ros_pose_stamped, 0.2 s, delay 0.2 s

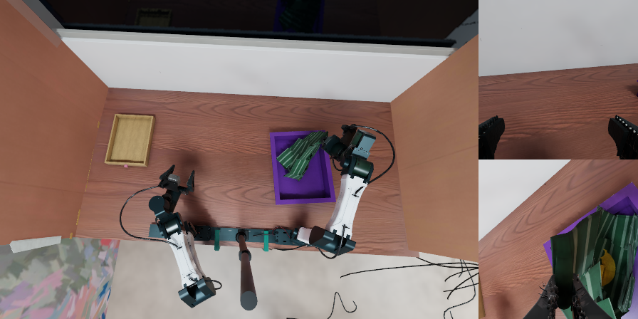R 397 -309 306, 65 25 -71, -31 -77 -56, 11. L 260 266 238, 96 -25 -14, -25 -97 3, 81. Camera 73 19 1164, 26 1 -97, 4 -100 0
right_pose: {position: {x: 0.3968, y: -0.3094, z: 0.3055}, orientation: {x: -0.891, y: 0.251, z: -0.302, w: 0.228}}
right_gripper: {position: 0.0114}
left_pose: {position: {x: 0.2604, y: 0.2662, z: 0.2376}, orientation: {x: 0.749, y: -0.084, z: 0.650, w: 0.093}}
left_gripper: {position: 0.0811}

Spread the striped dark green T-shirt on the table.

right_pose: {position: {x: 0.4018, y: -0.2885, z: 0.3978}, orientation: {x: -0.828, y: 0.231, z: -0.404, w: 0.312}}
right_gripper: {position: 0.0000}
left_pose: {position: {x: 0.2635, y: 0.2654, z: 0.2682}, orientation: {x: 0.733, y: -0.123, z: 0.659, w: 0.112}}
left_gripper: {position: 0.0799}
